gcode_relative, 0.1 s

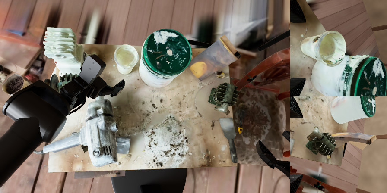R 258 -322 234, 77 25 -59, 29 -96 -3, 105. L 505 239 166, 56 -48 -67, -66 -75 -1, 105. Camera 288 199 859, 17 -12 -98, -1 -99 12

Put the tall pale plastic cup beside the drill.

T2 G91 G1 X3.9 Y-3.3 Z-0.7 A-0.6 B-0.3 C0.2 S105.2
